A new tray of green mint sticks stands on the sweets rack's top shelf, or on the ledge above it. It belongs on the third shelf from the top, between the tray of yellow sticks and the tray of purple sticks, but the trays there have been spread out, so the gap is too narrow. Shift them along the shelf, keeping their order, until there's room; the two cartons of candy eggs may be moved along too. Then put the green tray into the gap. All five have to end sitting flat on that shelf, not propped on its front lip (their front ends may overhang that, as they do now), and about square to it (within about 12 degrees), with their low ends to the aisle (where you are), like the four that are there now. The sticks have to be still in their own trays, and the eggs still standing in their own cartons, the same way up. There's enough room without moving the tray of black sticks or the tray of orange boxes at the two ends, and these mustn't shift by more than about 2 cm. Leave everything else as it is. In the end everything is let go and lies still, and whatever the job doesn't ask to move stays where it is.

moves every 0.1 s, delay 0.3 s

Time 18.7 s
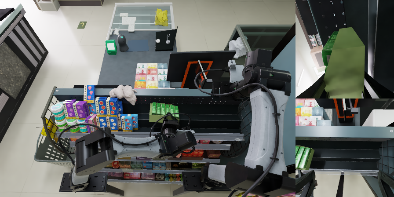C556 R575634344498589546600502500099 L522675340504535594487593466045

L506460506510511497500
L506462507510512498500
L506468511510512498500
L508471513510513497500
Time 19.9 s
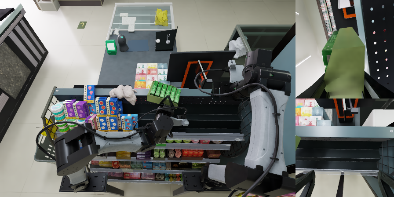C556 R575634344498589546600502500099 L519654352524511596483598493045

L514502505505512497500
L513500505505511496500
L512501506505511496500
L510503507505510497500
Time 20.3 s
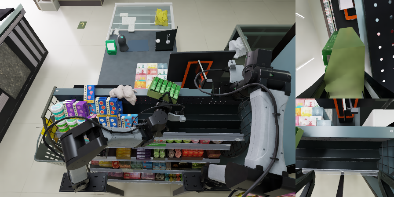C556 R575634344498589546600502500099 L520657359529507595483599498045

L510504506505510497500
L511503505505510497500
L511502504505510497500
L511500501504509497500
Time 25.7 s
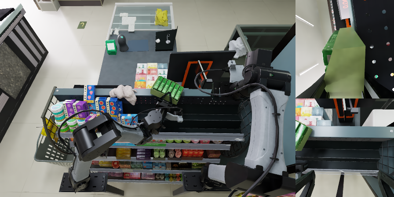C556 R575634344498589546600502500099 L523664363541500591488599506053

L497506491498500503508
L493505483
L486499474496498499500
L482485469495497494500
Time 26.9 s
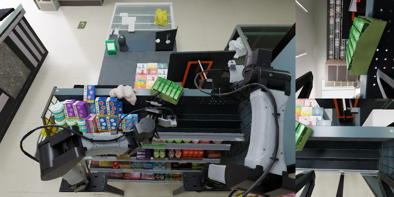C556 R575634344498589546600502500099 L510652348533507594510599489097

L464497493485491490500
L464493497487491489500
L462490501488491488500
L463485502489492487500
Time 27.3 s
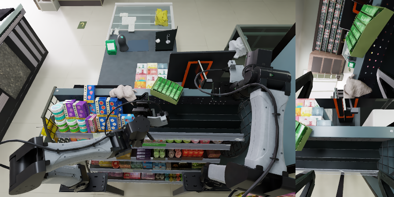C556 R575634344498589546600502500099 L498647344527518595528593474097

L462480502490493485500
L463479502490493484500
L466483501490494486500
L465483500490494486500
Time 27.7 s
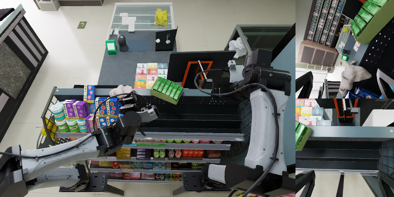C556 R575634344498589546600502500099 L487644345520525595541586468097

L464483500489495485500
L466484499490495486500
L465483498490495485500
L465484497489495485500
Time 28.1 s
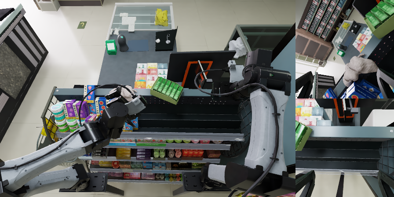C556 R575634344498589546600502500099 L475638347516530594556576467097

L468487497489495487500
L467487494488495486500
L466490492486494485500
L472493492488495487500
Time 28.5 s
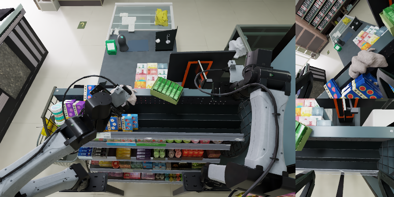C556 R575634344498589546600502500099 L463632349512535593570564467097

L470495489486494487500
L468498488484493486500
L462499487481490485500
L463502485480490485500
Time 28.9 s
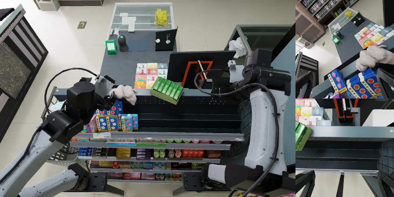C556 R575634344498589546600502500099 L451628351508542591581550470097

L468510482477491486500
L469514480476491486500
L470514478476491486500
L471513477476490486500
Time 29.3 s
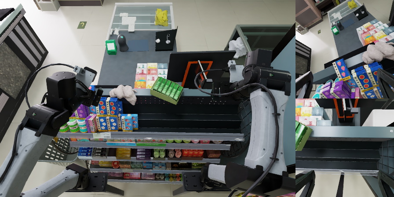C556 R575634344498589546600502500099 L437625350502553585591535477097

L475512477477491486500
L480511478479493487500
L486511478482495489500
L495508480487498492500
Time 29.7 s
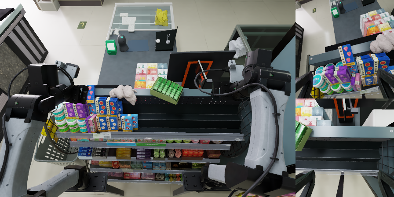C556 R575634344498589546600502500099 L424627348497568573597519486097

L498505482489499493500
L497503484491498493500
L495501487491498494500
L496502487492498495500
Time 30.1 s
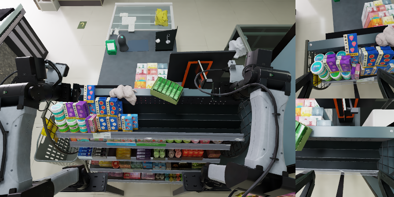C556 R575634344498589546600502500099 L417630346498578562599509492097

L498501487492499495500
L497501487492499495500
L497501487493499495500
L499501488494500496500
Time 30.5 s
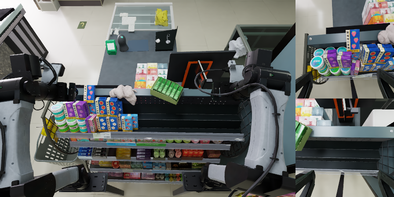C556 R575634344498589546600502500099 L414630345499582557600505496097

L503501488495501497500
L505499490496502498500
L506499491497502498500
L505499491497502498500
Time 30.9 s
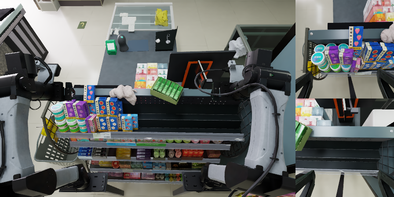C556 R575634344498589546600502500099 L411631344499585553600501500097

L505499491497502498500
L505499493498502499500
L503500495
L502500497
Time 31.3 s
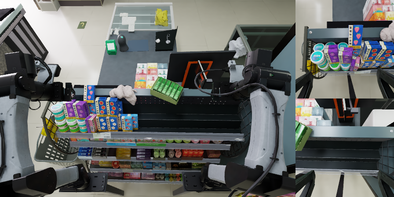C556 R575634344498589546600502500099 L412631343500585552600500500097

L501500498
hold
hold
hold
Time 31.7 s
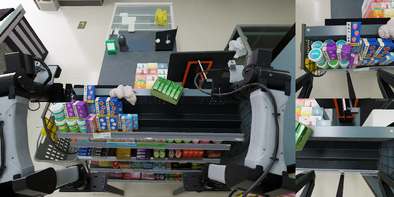C556 R575634344498589546600502500099 L412631342501586550600499498097

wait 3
R486505496502500500460
R473510493503500500460
R462514489504501500460
R473508492505503499460
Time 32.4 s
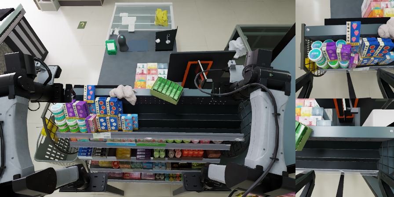C556 R575634344498589546600502500090 L413631341501586550600499498097

R476508495506506499460
R475510497507507499469
R468514494507507500484
R477509497506507500500
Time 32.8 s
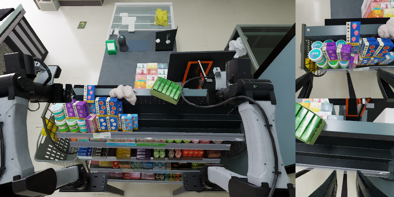C556 R562638340496588547600502506024 L413631341501586551600500498097

R479507498507509500500
R476509499507509500500
R468514494507507500500
R478509497507508500500
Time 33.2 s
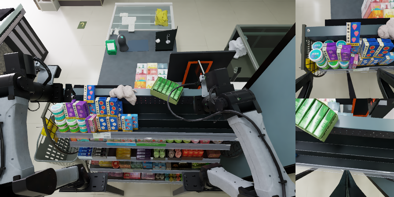C556 R551642337496586550600501506000 L413630342501586551600500498097

R480508498508510500500
R477508499509510500500
R469512495509508500500
R478510498507508500500
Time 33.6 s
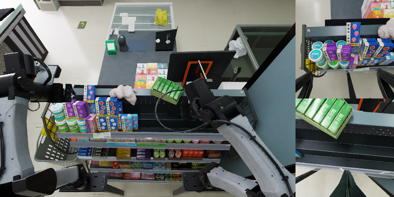C556 R540647334497585553600500506000 L413631342501586551600500498097

R479511500507509500500
R476511500508510500500
R468514497508508499500
R476512499507507500500
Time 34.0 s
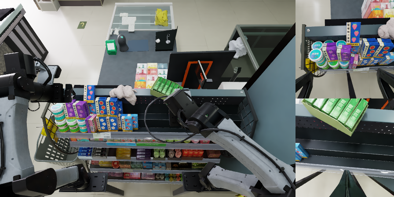C556 R529651331497582557600500505000 L413631342501586551600500498097

R478513499508508500500
R477514498508508500500
R470517495509507499500
R477515497507506499500
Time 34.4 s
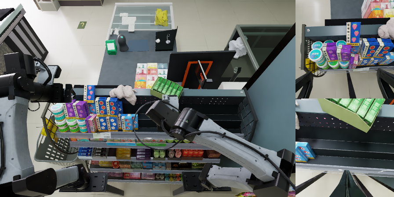C556 R519655328498580560600499504000 L413631342501586551600500498097

R480516497508507500500
R480518496509506501500
R476523493509505500500
R481520495508505499500
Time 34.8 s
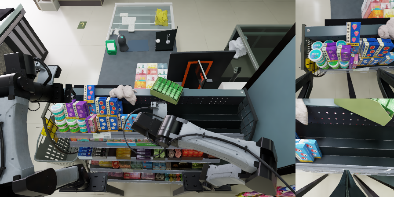C556 R508660325500578563600499502000 L413631342501586551600500498097

R484521496508505500500
R485524495509505500500
R482530491509504499500
R486525493508503499500
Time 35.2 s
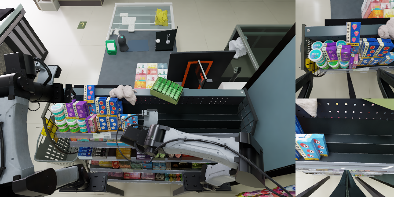C556 R500668322501575566600499500000 L413631342501586551600500498097

R490526494508504500500
R492527493509503501500
R490534490509503499500
R493528493508502499500
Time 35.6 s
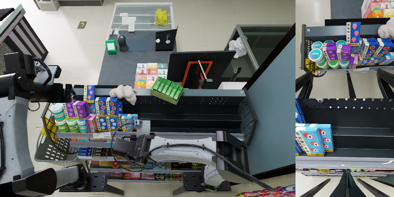C556 R493677318501572569600498500000 L413631342501586551600500498097

R496528494508503500500
R499529494508502500500
R499537490508502499500
R501531492507501499500
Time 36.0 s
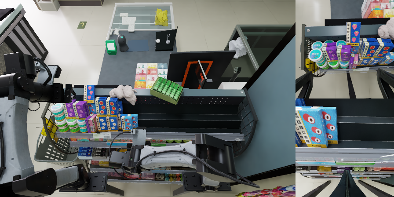C556 R489687314502570571600498499000 L413631342501586551600500498097

R502530493507501500500
R502530493508501500500
R502537491508501499500
R504531493508501498500
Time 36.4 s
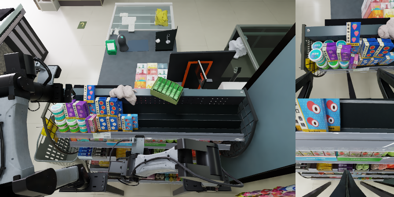C556 R487698309501568573600499499000 L413631342501586551600500498097

R505530494507501499500
R503530495508501501500
R503537493508501500500
R506531495507501499500
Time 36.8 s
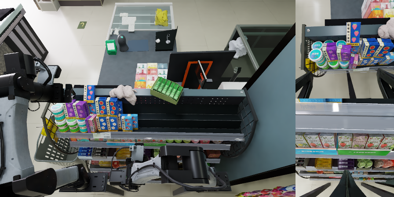C556 R485709305501566575600499500000 L413631342501586551600500498097

R504530496506501499500
R500530497506501500500
R498537496506500500500
R499529497506500500500
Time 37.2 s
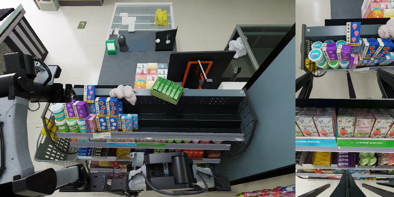C556 R485721302501565576600499500000 L413631342501586551600500498097

R498528499506500500500
R495529500506500501500
R495537499505500500500
R500530500505500498500
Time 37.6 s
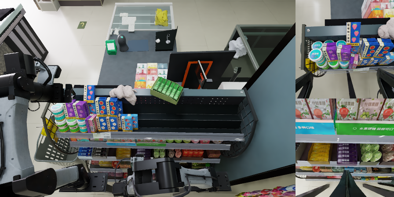C556 R485733299501564577600499500000 L413631342501586551600500498097

R500530501505500498500
R497531502504500499500
R497539503503500499500
R502531503503500498500
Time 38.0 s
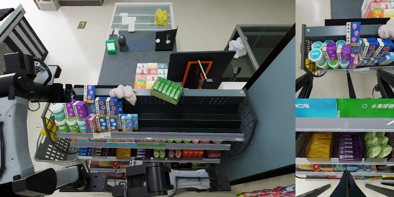C556 R482745298501564577600500499000 L413631342501586551600500498097

R502532504503501497500
R500534504502501497500
R498540504502501497500
R506534504502500496500
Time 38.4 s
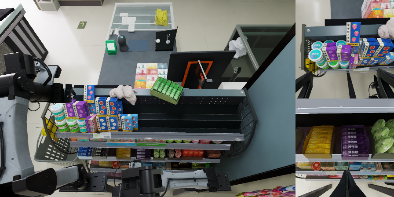C556 R479756298500564577600501499000 L413631342501586551600500498097

R508530505501500495500
R507525505501501495500
R505524505501501496500
R508521505501501495500
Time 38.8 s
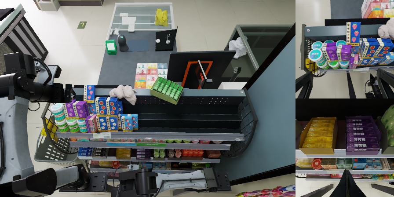C556 R476767297499564577600503499000 L413631342501586551600500498097

R512518505501500494500
R512516505502500494500
R512514505502500494500
R512513505502500494500
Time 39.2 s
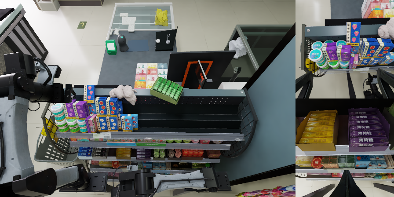C556 R473773297499565576600504498000 L412631342501586551600500498097

R513512505502500494500
R513513505502500494500
R513511505502500494500
R514508505502500494500
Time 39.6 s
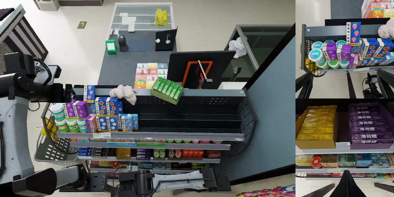C556 R473777297498565576600505498000 L412631342501586551600500498097

R514506505502500493500
R514504505502500494500
R515505506502500493500
R516505506502500493500
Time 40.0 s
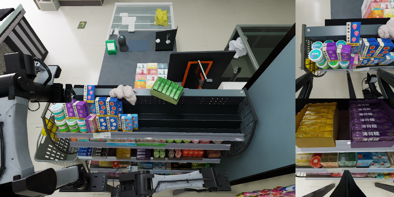C556 R472779297498565576600505498000 L412631342501586551600500498097

R516504505502500493500
R512502504502500495500
R506499502501500497500
R502498501
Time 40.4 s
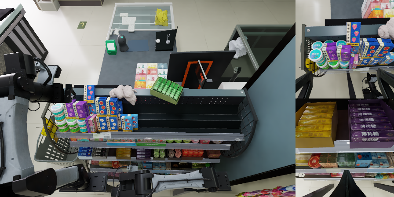C556 R474780298500565576600502498000 L412631342501586551600500498097

R501498501
R500498501
R500498501
hold
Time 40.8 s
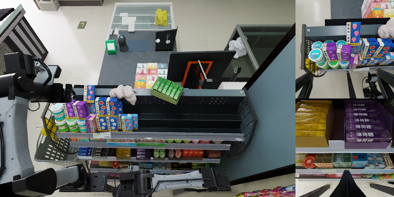C556 R476780298502565576600499498000 L412631342501586551600500498097

R499498501
R498498501
R497498500
R497499500
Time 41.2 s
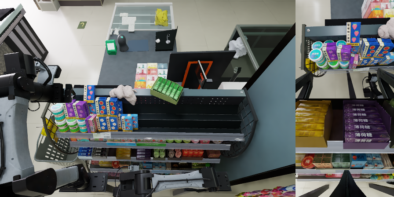C556 R476780299503565576600498498000 L412631342501586551600500498097

R497499500
R491501510
R484502521500500502500
R479504530500500503500
R477507534500499504500
R484511533500498502500
R489513531500497501500
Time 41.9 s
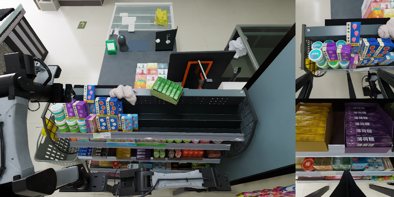C556 R475780303503565576600498497000 L412631342501586551600500498097

R492514529500497500500
R491514528500497501500
R489514527500497502500
R489514525499497502500
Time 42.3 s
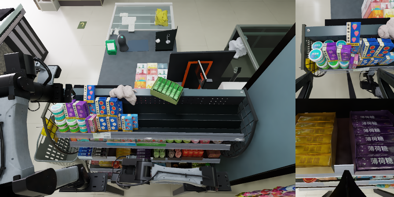C556 R472782314504564576600500495000 L412631342501586551600500498097

R490512524499496502500
R490509523499496502500
R490502521498495503500
R489497519496494504500
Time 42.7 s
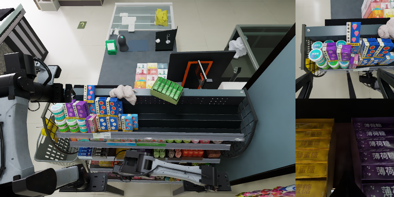C556 R472785324504564577600498496000 L412631342501586551600500498097

R489496515497492504500
R487494513498490505500
R479492512499489507500
R474490512500488509500
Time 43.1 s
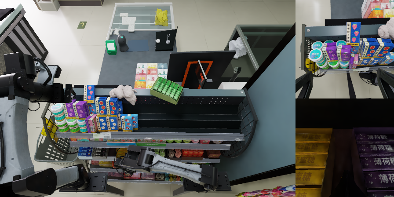C556 R473786331504564577600497498000 L412631342501586551600500498097

R474490513501488509500
R475491514502488509500
R475491514503488509500
R477493514503488510500
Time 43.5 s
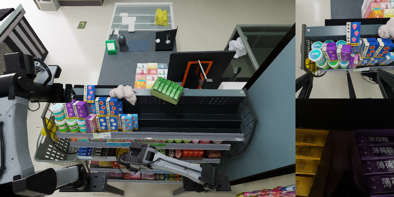C556 R474787335498564577600496506000 L412631342501586551600500498097

R473495511503489509500
R471499507503489508500
R467501504503490507500
R465501503503491508500
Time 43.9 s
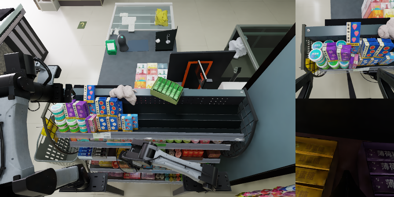C556 R471785340489561578599500514000 L412631342501586551600500498097

R465502502503492507500
R466502500502493506500
R467502498501493505500
R469501497500494505500
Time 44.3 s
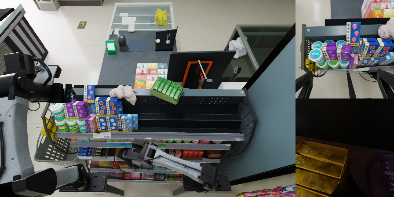C556 R465784343483557581598502519000 L412631342501586551600500498097

R469501494499495504500
R468500493499495504500
R467499492499495504500
R467499491498496504500
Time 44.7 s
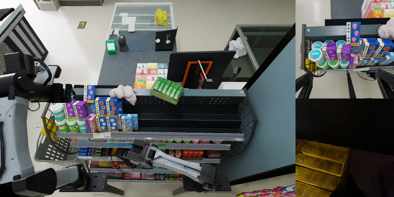C556 R459785345481554582598502521000 L412631342501586551600500498097

R474500491498496504500
R481501491498496504500
R487502491498496505500
R488503492498497505500
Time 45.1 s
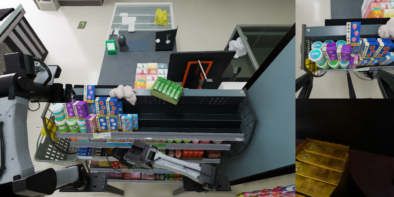C556 R451784346480554582597502522000 L412631342501586551600500498097

R502503493498504504500
R515503494498512502500
R529504496498518500500
R538502499499523498500
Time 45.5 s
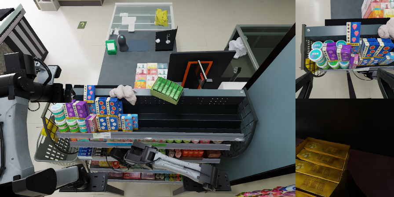C556 R451784345481554582597501522000 L412631342501586551600500498097

R542498501500525498500
R542495502500527498500
R537491505502525498500
R532488506503523499500
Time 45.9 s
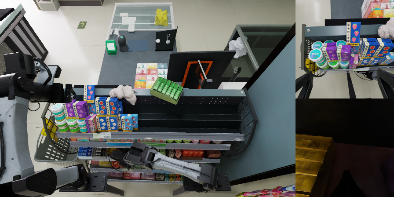C556 R460787343495557582600499507000 L412631342501586551600500498097

R529489508504519499500
R529492508504516499500
R525493507504511499500
R522494505504508500500
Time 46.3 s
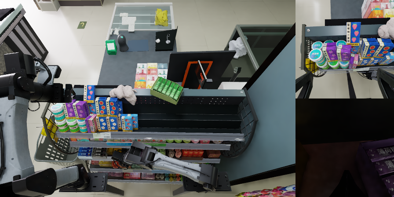C556 R471787343516557581599495485000 L412631342501586551600500498097

R520495504503505500500
R520494503503503500500
R511491505502503501500
R504490506502502501500
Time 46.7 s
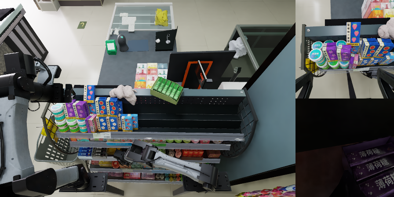C556 R479787344524555580597494474000 L412631342501586551600500498097

R498490507502502502500
R497490506
R488492503501496503500
R479493500501491504500
